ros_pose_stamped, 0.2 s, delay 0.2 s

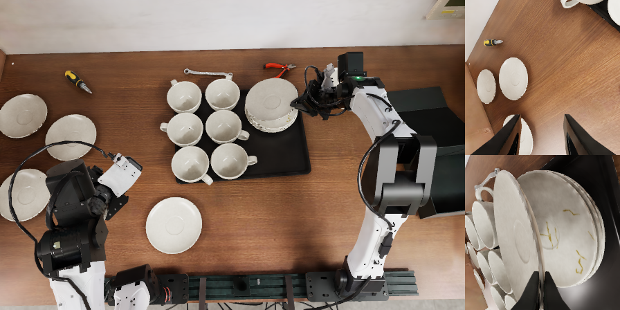R 486 -152 107, 28 63 -72, -28 -66 -69, 4. L 237 309 240, 64 17 -75, -49 -66 -57, 36. Camera 31 24 920, 35 1 -94, -2 -100 -1
right_pose: {position: {x: 0.4860, y: -0.1518, z: 0.1073}, orientation: {x: -0.909, y: 0.188, z: -0.081, w: 0.364}}
right_gripper: {position: 0.0036}
left_pose: {position: {x: 0.2374, y: 0.3095, z: 0.2404}, orientation: {x: -0.865, y: 0.354, z: -0.284, w: 0.213}}
left_gripper: {position: 0.0361}

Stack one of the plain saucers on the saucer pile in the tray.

right_pose: {position: {x: 0.4869, y: -0.1534, z: 0.0969}, orientation: {x: -0.911, y: 0.191, z: -0.074, w: 0.358}}
right_gripper: {position: 0.0000}
left_pose: {position: {x: 0.2375, y: 0.3095, z: 0.2405}, orientation: {x: -0.865, y: 0.354, z: -0.285, w: 0.213}}
left_gripper: {position: 0.0359}
